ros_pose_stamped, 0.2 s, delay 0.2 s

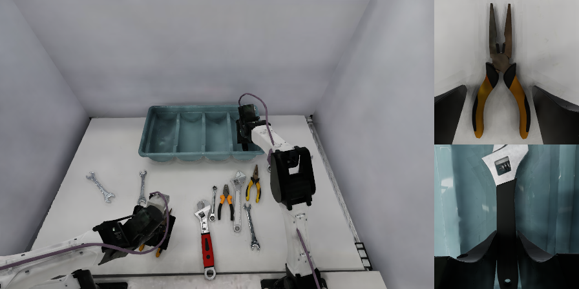R 573 -203 39, 65 0 -76, 1 -100 1, 23. L 183 137 19, 54 -16 -83, -31 -95 -2, 86. Camera -52 -66 799, 62 -2 -79, -2 -100 0
right_pose: {position: {x: 0.5734, y: -0.2029, z: 0.0394}, orientation: {x: 0.939, y: 0.006, z: 0.345, w: 0.005}}
right_gripper: {position: 0.0235}
left_pose: {position: {x: 0.1827, y: 0.1367, z: 0.0193}, orientation: {x: 0.943, y: -0.156, z: 0.292, w: 0.035}}
left_gripper: {position: 0.0863}

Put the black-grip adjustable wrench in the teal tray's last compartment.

right_pose: {position: {x: 0.5805, y: -0.1934, z: 0.0262}, orientation: {x: 0.926, y: -0.003, z: 0.378, w: -0.007}}
right_gripper: {position: 0.0000}
left_pose: {position: {x: 0.1833, y: 0.1384, z: 0.0023}, orientation: {x: 0.944, y: -0.163, z: 0.285, w: 0.038}}
left_gripper: {position: 0.0874}
